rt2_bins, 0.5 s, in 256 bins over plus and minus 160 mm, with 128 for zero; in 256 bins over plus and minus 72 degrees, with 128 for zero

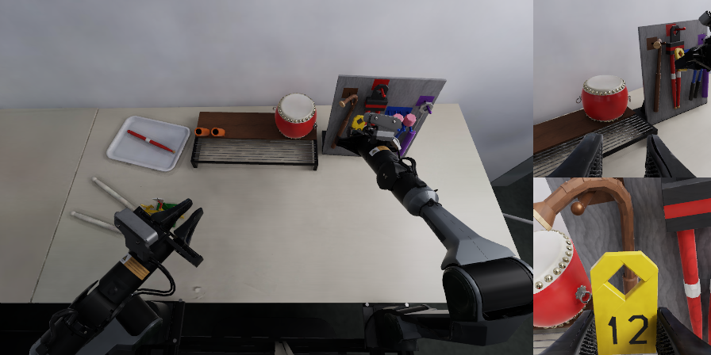R 463 -225 217, 87 14 -48, 3 -98 -21, 33. L 194 162 327, 81 -57 -11, -58 -81 -3, 22. Camera 0 0 850, 45 3 -89, 2 -100 -2

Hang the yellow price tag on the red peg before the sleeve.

0 141 101 150 114 112 121 254 128 128 128 128 128 128 195
